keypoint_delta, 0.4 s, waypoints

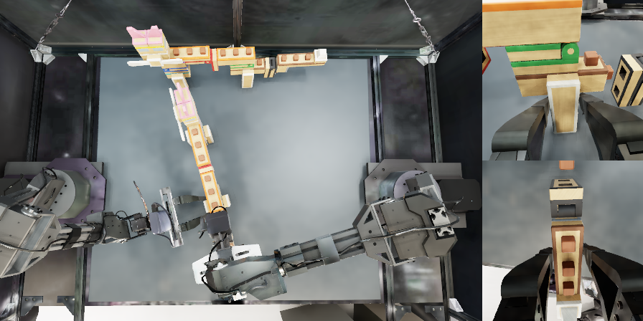R -14 740 -157, 2 100 -2, 96 -1 27, 31. L -79 786 -33, 95 18 27, 27 0 -96, 31. Camera 850, 2 99 11, 100 -2 0

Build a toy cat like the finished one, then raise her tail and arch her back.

R503499503524499513465500496 L500500500491500530508500470
